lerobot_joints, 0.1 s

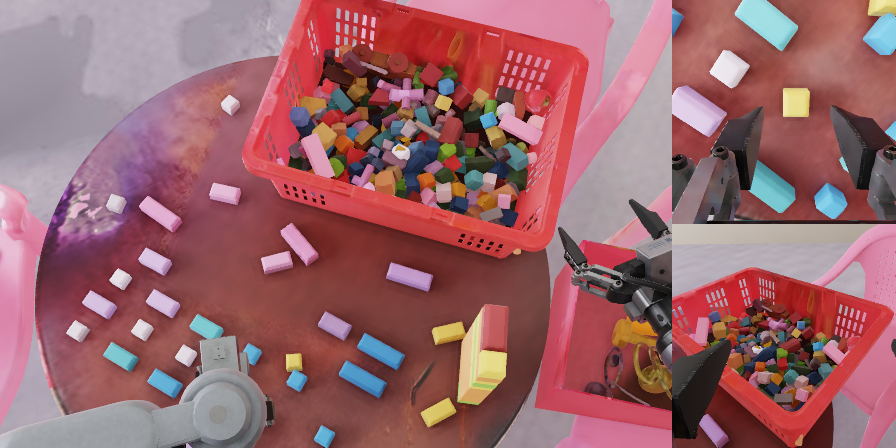R joints -98 62 71 135 40 -33 -26, 419 -321 326, 93 28 -25, 29 -96 -1, 98. L joints 9 -36 56 -136 -135 7 -87, 256 147 76, 15 1 -99, 5 -100 0, 46. Camera 74 34 1223, 38 -4 -93, -9 -100 0
{"right_j1.pos": -98.0, "right_j2.pos": 62.2, "right_j3.pos": 71.5, "right_j4.pos": 135.4, "right_j5.pos": 39.6, "right_j6.pos": -32.9, "right_j7.pos": -25.6, "right_grip.pos": 100, "left_j1.pos": 9.1, "left_j2.pos": -35.7, "left_j3.pos": 56.0, "left_j4.pos": -135.7, "left_j5.pos": -134.6, "left_j6.pos": 7.4, "left_j7.pos": -87.3, "left_grip.pos": 47}

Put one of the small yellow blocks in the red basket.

{"right_j1.pos": -98.0, "right_j2.pos": 62.2, "right_j3.pos": 71.5, "right_j4.pos": 135.4, "right_j5.pos": 39.6, "right_j6.pos": -32.9, "right_j7.pos": -25.6, "right_grip.pos": 100, "left_j1.pos": 5.9, "left_j2.pos": -35.9, "left_j3.pos": 60.9, "left_j4.pos": -135.9, "left_j5.pos": -134.2, "left_j6.pos": 4.9, "left_j7.pos": -85.5, "left_grip.pos": 46}
